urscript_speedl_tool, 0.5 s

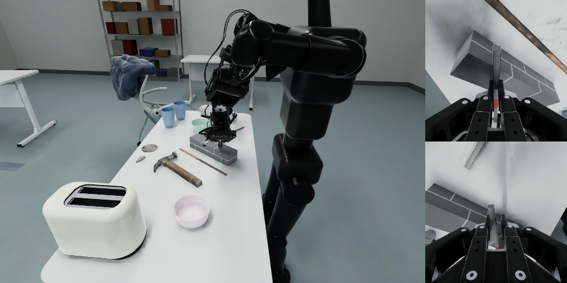R 49 482 998, -7 93 -37, 99 1 -16, 18. L 34 475 849, 3 88 47, -100 0 7, 8. Camera 572, 0 48 88, 100 0 0

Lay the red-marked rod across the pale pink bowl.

speedl(in_tool([-0.014, -0.015, 0.005, 0.24, 0.01, 0.54]), a=5) # right
rq_move(203) # right
speedl(in_tool([-0.007, 0.032, 0.003, -0.27, 0.00, -0.52]), a=5) # left
rq_move(255) # left
